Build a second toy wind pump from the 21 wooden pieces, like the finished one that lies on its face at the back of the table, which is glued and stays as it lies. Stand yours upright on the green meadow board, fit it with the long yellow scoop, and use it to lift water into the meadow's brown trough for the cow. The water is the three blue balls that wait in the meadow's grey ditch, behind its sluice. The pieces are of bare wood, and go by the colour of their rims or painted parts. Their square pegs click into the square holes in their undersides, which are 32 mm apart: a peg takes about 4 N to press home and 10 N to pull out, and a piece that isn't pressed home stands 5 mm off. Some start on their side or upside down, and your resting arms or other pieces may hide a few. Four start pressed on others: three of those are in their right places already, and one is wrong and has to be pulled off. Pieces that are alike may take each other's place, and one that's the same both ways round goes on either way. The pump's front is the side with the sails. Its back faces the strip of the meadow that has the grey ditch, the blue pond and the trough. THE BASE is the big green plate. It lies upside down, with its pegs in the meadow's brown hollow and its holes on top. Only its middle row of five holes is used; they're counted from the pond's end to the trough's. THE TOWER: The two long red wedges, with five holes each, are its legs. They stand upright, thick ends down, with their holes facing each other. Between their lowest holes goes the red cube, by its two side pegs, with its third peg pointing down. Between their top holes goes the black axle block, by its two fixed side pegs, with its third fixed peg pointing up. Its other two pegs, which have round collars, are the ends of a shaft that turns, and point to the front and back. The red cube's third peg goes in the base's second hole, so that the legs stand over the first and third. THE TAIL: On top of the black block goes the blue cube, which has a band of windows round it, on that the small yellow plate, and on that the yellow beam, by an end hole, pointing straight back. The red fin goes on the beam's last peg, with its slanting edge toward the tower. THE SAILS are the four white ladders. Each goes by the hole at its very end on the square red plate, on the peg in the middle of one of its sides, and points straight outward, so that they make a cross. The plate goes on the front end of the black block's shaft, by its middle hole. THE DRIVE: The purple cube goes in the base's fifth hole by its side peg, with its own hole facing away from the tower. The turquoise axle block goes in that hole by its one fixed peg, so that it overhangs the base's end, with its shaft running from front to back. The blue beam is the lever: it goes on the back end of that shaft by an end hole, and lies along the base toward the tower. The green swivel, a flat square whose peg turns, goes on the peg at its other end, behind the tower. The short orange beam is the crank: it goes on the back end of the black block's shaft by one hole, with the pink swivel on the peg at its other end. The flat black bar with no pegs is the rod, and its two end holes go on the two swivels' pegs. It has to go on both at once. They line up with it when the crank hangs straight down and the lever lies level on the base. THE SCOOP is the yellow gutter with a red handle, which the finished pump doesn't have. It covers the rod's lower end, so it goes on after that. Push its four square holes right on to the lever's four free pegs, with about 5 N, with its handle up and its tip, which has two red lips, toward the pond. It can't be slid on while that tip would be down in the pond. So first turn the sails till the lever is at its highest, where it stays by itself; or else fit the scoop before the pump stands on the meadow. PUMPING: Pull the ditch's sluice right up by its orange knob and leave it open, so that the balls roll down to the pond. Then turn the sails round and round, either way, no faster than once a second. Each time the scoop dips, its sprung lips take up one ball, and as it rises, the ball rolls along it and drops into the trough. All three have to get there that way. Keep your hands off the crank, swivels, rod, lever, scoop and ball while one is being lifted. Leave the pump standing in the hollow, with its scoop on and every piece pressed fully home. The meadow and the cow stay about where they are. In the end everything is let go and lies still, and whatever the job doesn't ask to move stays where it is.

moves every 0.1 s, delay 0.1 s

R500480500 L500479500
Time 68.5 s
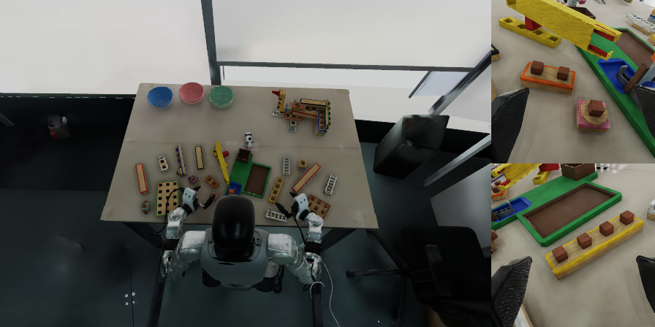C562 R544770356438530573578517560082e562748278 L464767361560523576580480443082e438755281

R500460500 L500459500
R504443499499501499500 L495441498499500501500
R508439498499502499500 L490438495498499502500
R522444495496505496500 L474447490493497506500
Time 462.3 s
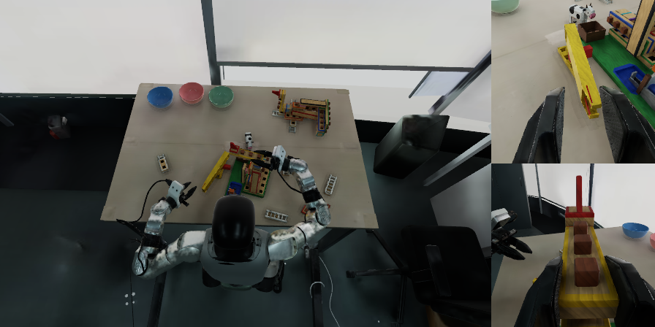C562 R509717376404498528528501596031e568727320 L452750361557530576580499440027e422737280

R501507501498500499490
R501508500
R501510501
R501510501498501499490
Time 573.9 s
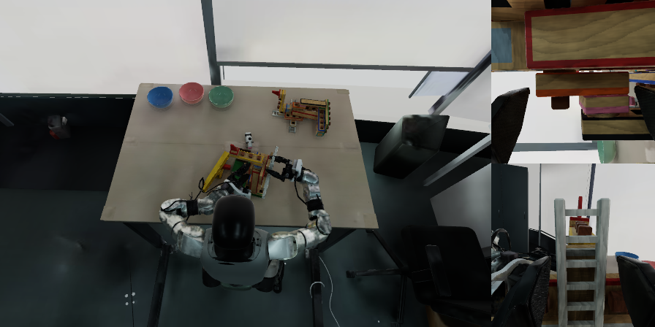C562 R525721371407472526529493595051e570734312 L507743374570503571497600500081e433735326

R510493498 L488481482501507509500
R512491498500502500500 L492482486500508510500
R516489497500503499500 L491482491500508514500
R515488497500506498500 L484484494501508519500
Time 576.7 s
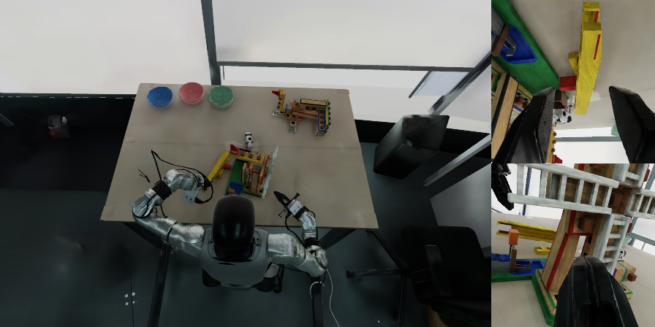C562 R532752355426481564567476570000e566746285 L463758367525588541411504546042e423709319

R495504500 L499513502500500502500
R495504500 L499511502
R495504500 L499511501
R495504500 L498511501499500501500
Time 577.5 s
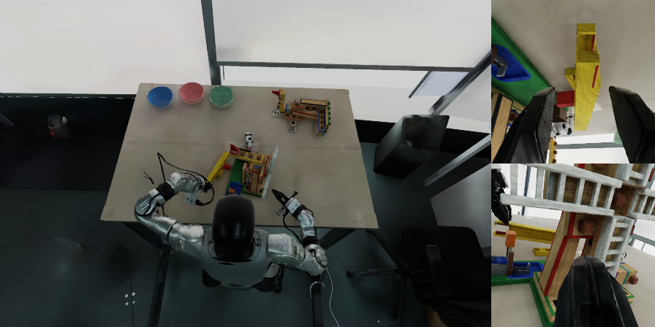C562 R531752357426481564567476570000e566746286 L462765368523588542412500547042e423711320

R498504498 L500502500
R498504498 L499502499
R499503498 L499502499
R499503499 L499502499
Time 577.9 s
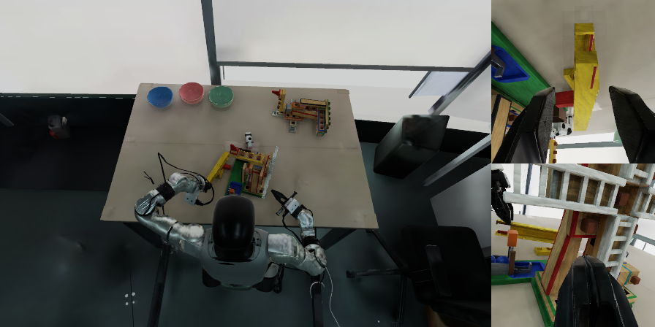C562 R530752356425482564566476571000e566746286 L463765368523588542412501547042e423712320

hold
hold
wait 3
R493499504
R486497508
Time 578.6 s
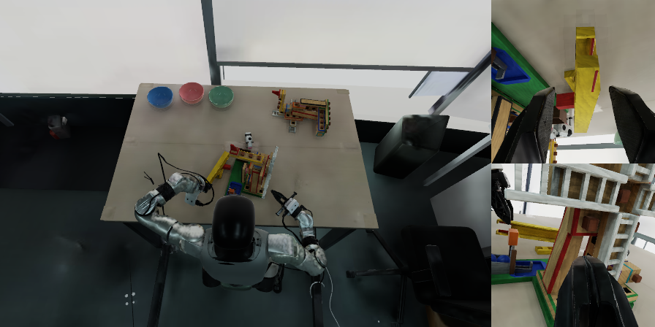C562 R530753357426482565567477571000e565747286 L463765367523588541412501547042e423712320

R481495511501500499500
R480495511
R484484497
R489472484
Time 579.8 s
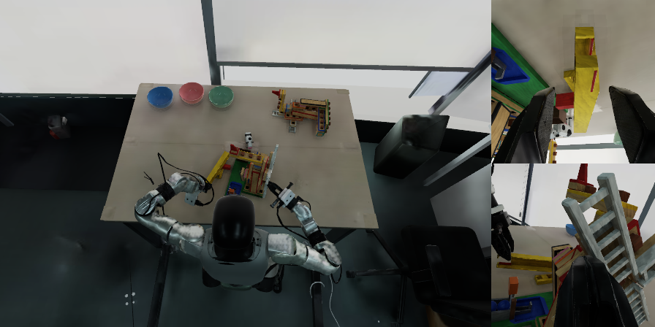C562 R522728359425484564565474571000e574734287 L462765367523588541412501547042e423712320

R509473533e500499527
R512482537
R513492540
R513501538
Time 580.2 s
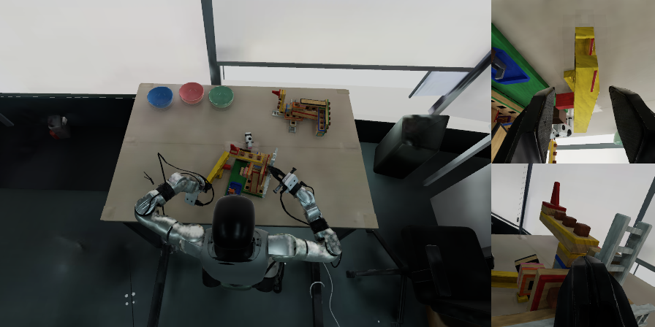C562 R525720371425482563565474571000e574733297 L462765367523588541412501547042e423712320

R511505528
R509508522
R507508518
R505508517
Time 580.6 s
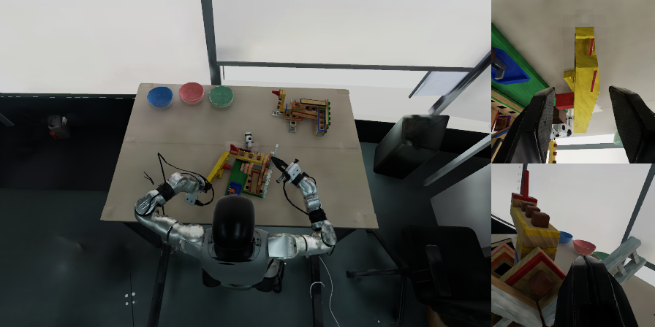C562 R528723379425483564566477571000e572735304 L462765367523588541412501547042e423712320

R505505514
R504503511
R503500507
R503499506
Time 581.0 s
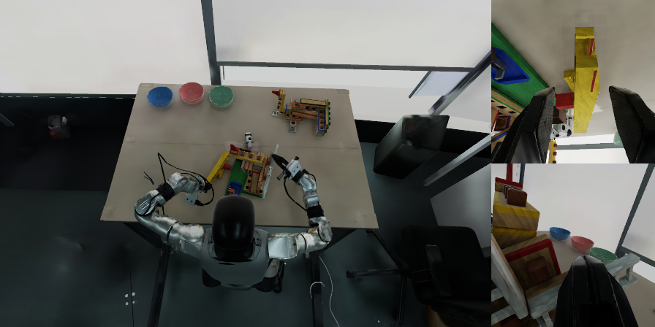C562 R529726383425483565567477571000e570737308 L462765367523588541412501547042e423712320

R502499506
R502500507
R502501507
R502499505
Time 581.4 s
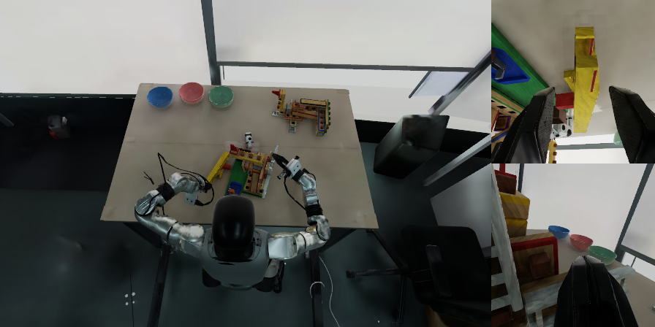C562 R530728385425484565567477571000e569738309 L462765367523588541412501547042e423712320

R501496503
R500494501
R500493500
R500493500
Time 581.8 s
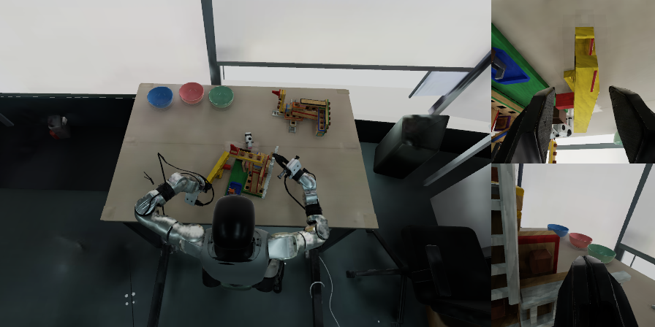C562 R530729386425484565567477571000e568738310 L462765367523588541412501547042e423712320

R500493500
R500493501
R500495500
R501497500
hold
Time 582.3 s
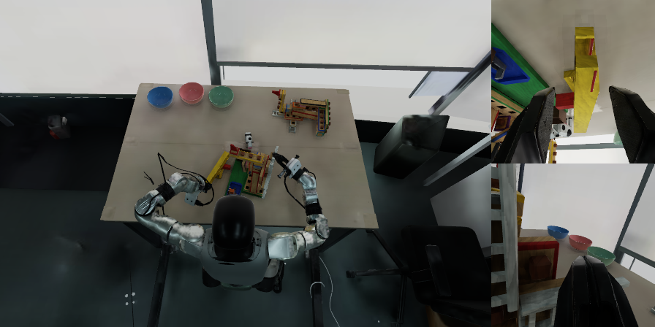C562 R530727386425483564566476571000e568738310 L462765367523588541412501547042e423712320

hold
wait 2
R499493494500501500500
R497486488500501501500
R495484482
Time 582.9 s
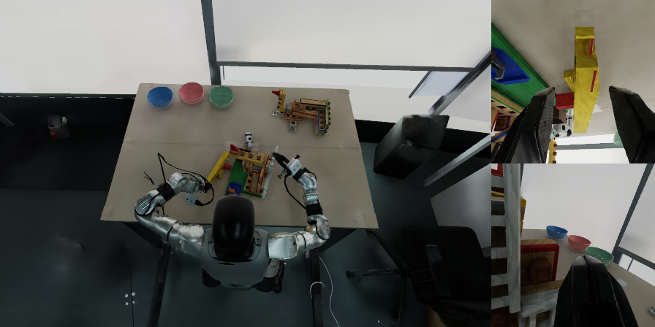C562 R530725384426484565567474570000e569737308 L462765367523588541412501547042e423712320

R494486482
R495489486
R496492490
R498495492
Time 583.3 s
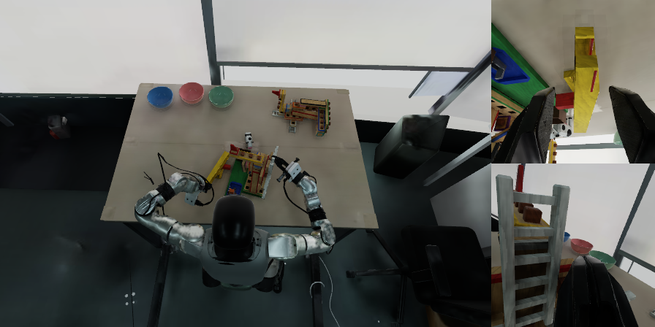C562 R528721378426482564567475570000e572735304 L462765367523588541412501547042e423712320

R499497493
R499497493
R499498492
R499498492
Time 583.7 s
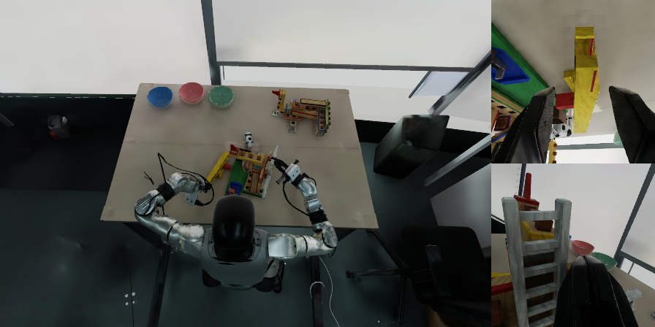C562 R527720376426482565567475570000e573734301 L462765367523588541412501547042e423712320

R499498492
R498498493
R499499495
hold
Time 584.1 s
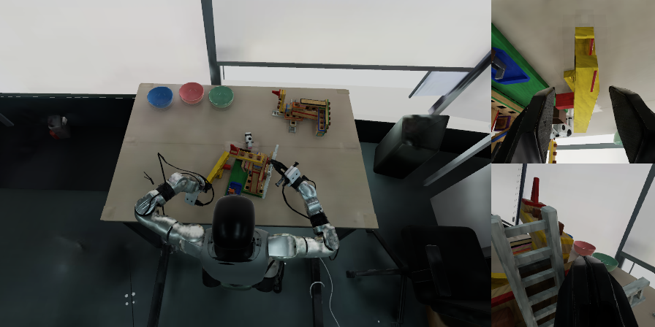C562 R526720373426482564567475570000e574734299 L462765367523588541412501547042e423712320

hold
R502501501
R502502501
R502502501
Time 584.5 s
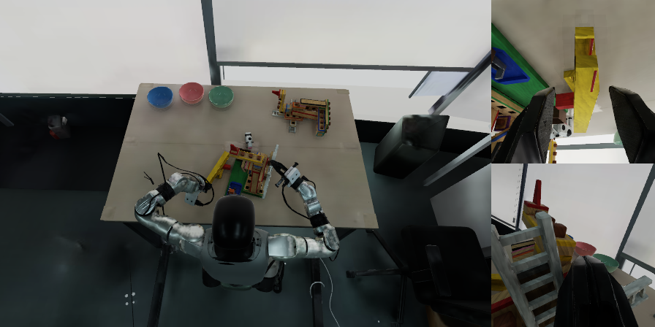C562 R526720373426482564567475570000e574733299 L462765367523588541412501547042e423712320

R501501501
hold
hold
R510503497 L499499503501499500500
R519506493 L498498505502498499500
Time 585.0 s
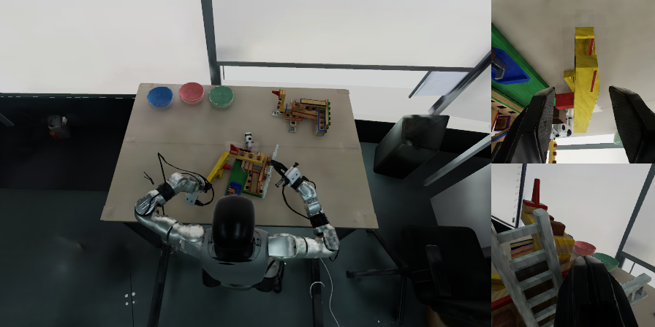C562 R528720373426482565567476570000e574733297 L462765367523588541412501547042e423712320

R527512487497502499500 L498498505
R528515483495504498500 L500499503
R525514483494504497500
R522514484493504497500
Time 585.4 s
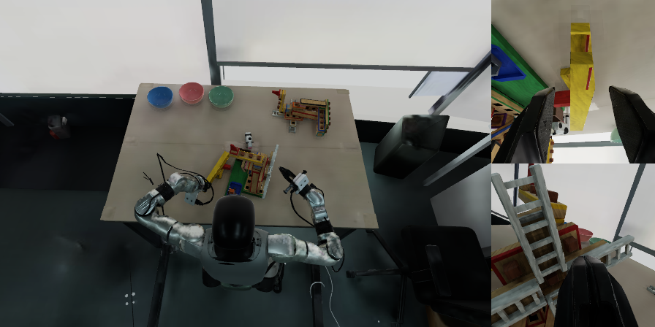C562 R538728367429490570570481568000e576731290 L462765368523587543411501546042e423712320

R521516486491505497500
R519517488491505498500
R511508493495503498500
R508506495496502498500
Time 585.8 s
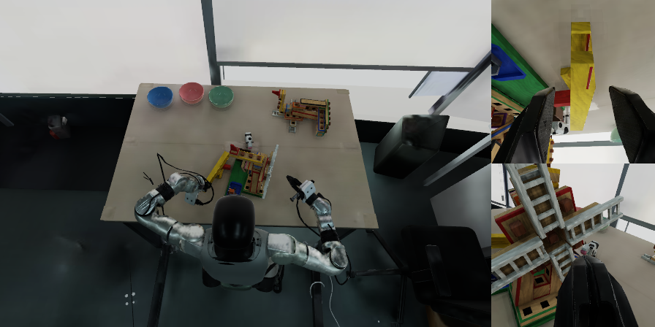C562 R544734363434499575574486566000e576727283 L462765368523587543411501546042e423712320

R508508495495502498500
R509510494494503499500
R508509495495502499500
R506507496496502499500
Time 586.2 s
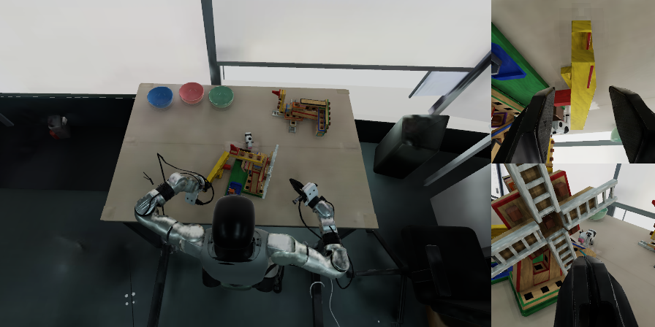C562 R547737361436505577576489564000e576725280 L462765369523587543411501546042e423712320

R505507497497502499500
R505507496496502499500
R505507496497501499500
R505507496496501499500
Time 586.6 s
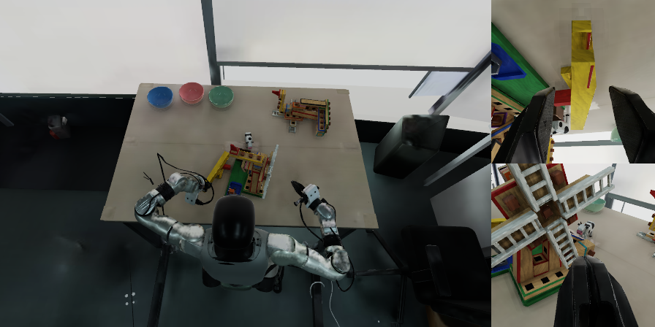C562 R549739360438508578577491563000e576724279 L462765369523587543411501546042e423712320

R504504498
R503503499
hold
R501502499
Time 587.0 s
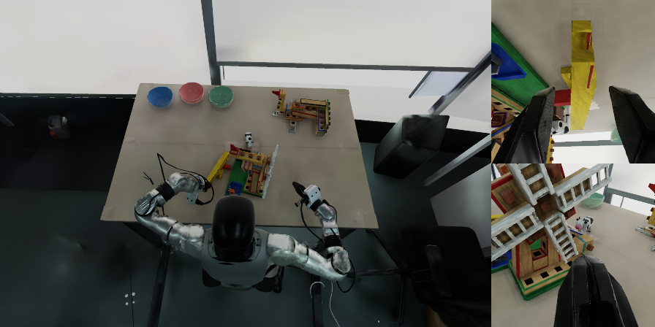C562 R550740360439510579578491562000e576724278 L462765369523587543411501546042e423712320

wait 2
L501511503
L502522506
L501525508
L500521507
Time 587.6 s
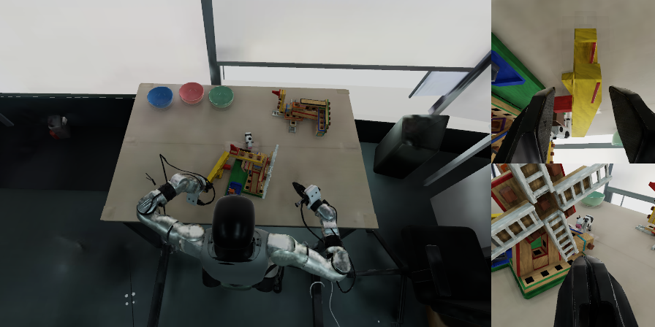C562 R550740359439510578578492562000e576724278 L463771370524587543411502546042e424715322

L499515506
L499513504
L499508502
L499504501
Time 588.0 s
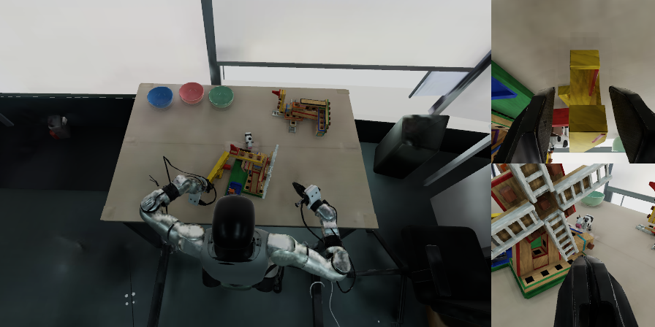C562 R550740359439510578578492562000e576723278 L464775372523587543411501545042e425717323

L499501500501501501460
L499501499500501501460
L500501499500501501473
L499501499500500501481
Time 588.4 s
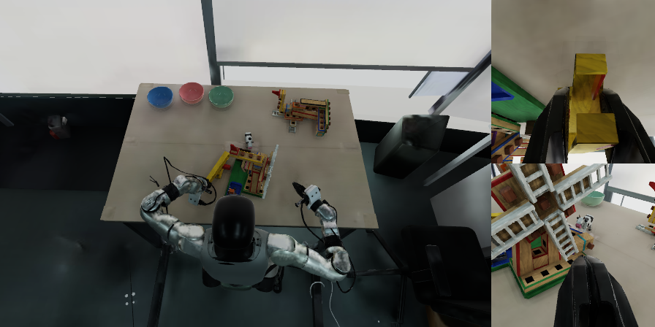C562 R550740359439510578578492562000e576723278 L463775372523587544411501545019e425718324

L499501498500500501481
L500501498500500500481
L500495499
L500489499
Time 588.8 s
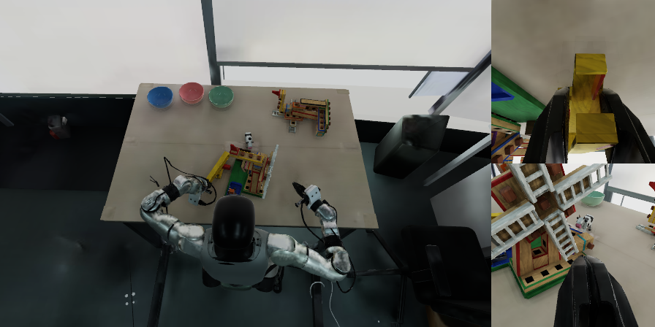C562 R550740359439510578578492562000e576723278 L463775372523587544411500546019e425717323

L500481499
L503474500
L503480501
L504490501
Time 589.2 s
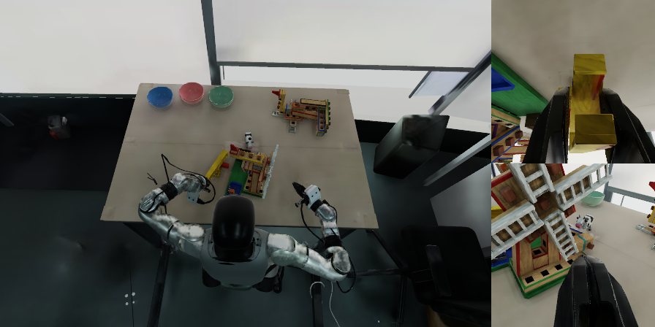C562 R550740359439510578578492562000e576723278 L462769372522587544411499546019e424715323

L503496501
L503496502
L503496502
L503496502
L502497502
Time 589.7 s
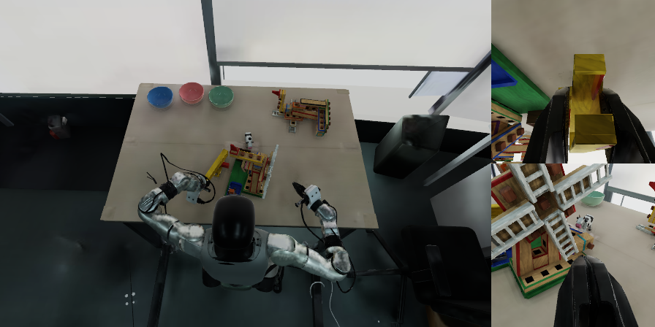C562 R550740359439510578578492562000e576723278 L463769371522587543411500546019e424714323

L501497502
L501498501
hold
hold
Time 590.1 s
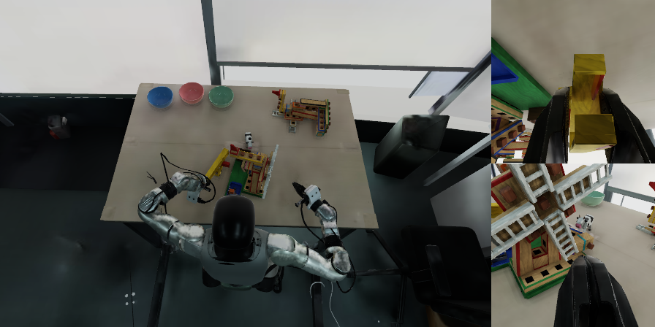C562 R550740359439510578578492562000e576723278 L463768372523587544411500546019e424714323

hold
L500500501498500499490e501500501
L502500502495498495490e502501504
L506500504491496489490e504502507
L510497507488493483490e506502509
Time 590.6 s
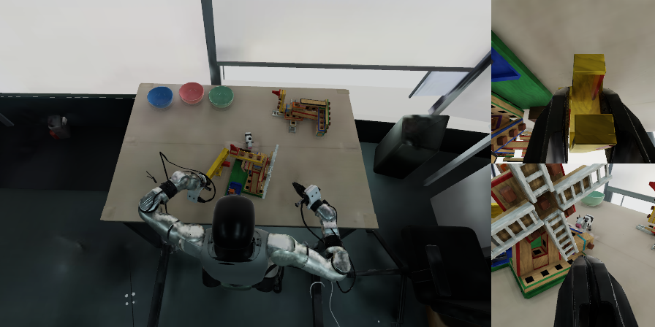C562 R550740359439510578578492562000e576723278 L464768372527588540411507544019e425714324

L514493509486492478490e508502511
L517488510486491475490e509502512
L519483510487491473490e509502511
L519479510489492473490e508502510
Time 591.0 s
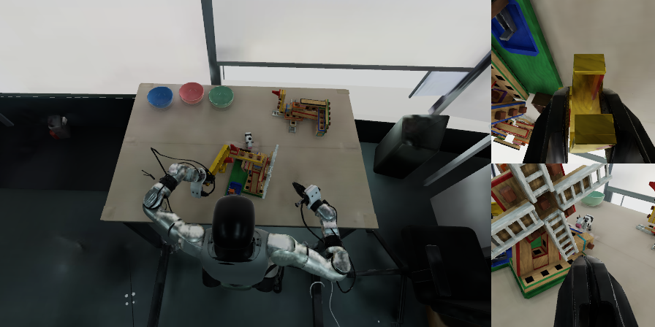C562 R550740359439510578578492562000e576723278 L470765375547584529413538532019e428715328

L516479509491494476490e507501508
L511484507494496483490e505500506
L506491503497498491490e503500503
L503496501499499497490
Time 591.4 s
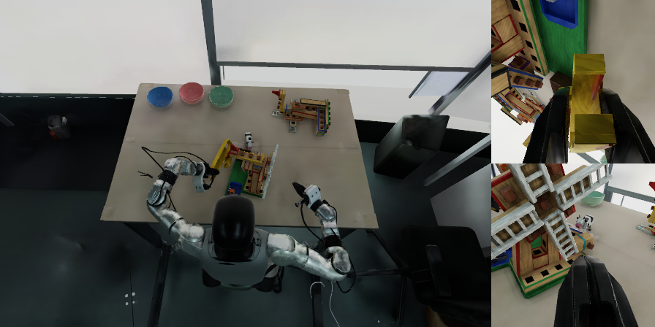C562 R550740359439510578578492562000e576723278 L474760378561575525421557522019e430715330

L503498499
L502499499
L502499500
hold
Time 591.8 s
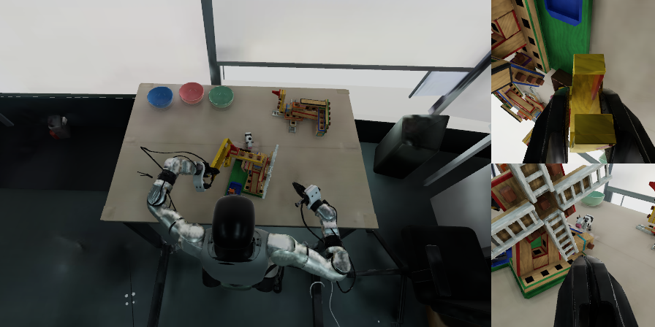C562 R550740359439510578578492562000e576724279 L474759378562575526421557522019e431715330

hold
R492506501500495501540 L508493500496499492490
R484511502500490502540 L513486501493497485490
R478517502499487503535 L516482502490495481490
R478521501497486503516 L516480503490494480490
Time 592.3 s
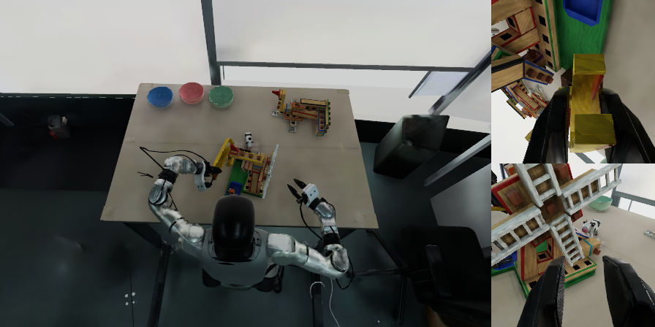C562 R546741361432507572572493569040e576727282 L478756378570568522429569515019e432716331

R477521501497486502506 L517481503490494479490
R477521501497486502500 L517482503490494479490
R477522500497485502500 L517486503490494480490
R477521500498485502500 L516490503489494480490
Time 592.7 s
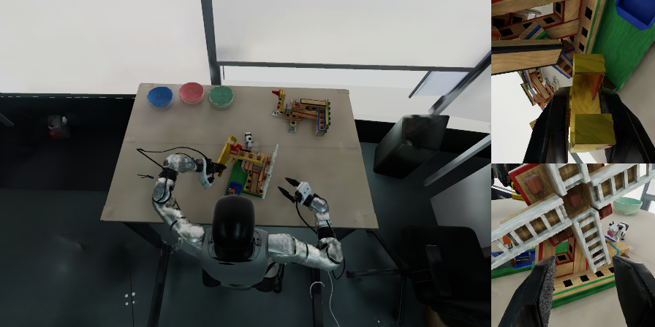C562 R538747362420505559559496580044e574734290 L485750379583552519447585501019e434718333

R477521500498485502500 L516495503489494480490
R477519500498485502500 L516497503489494480490
R485513500499490501500 L509498502493496487490
R486512500499491501500 L508499502495496488490
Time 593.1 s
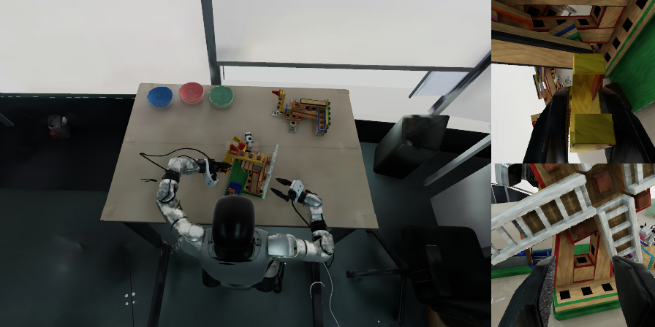C562 R531752363411503546546499589044e570740297 L490749379592535519467593486019e437723334

R485511500500490501500 L509501502494497488490
R483510501500490501500 L511502502494497488490
R490508500500493500500 L506499502496498492490
R491506499500494500500 L503500502497498493490
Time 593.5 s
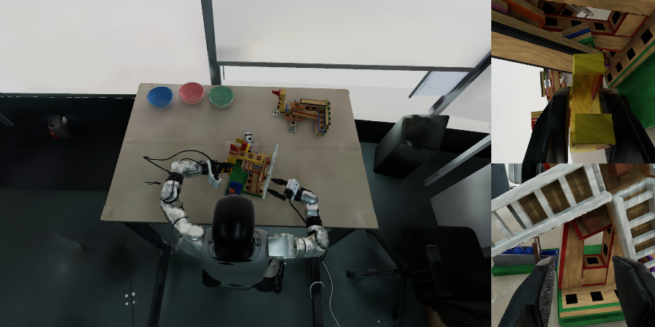C562 R527756364407501538538501593044e568743302 L493750380594526521479595479019e438726335

R490504500500494500500 L505500501497498493490
R489504500500494501500 L505501500497498493490
R489504500500494501500 L505500500497498493490
R489505500500494501500 L507499500497499493490
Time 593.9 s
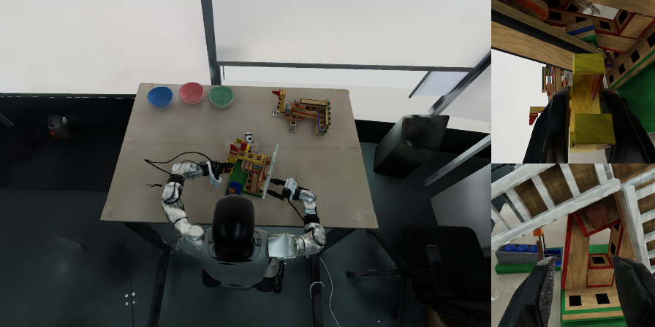C562 R525757364406500533533502594044e566744305 L494751380595520523486596474019e439728335

R489504500501494500500 L507499501497499493490
R492503500501495500500 L503499501498499495490
R494501499501497500500 L501499500499499497490
R495500499
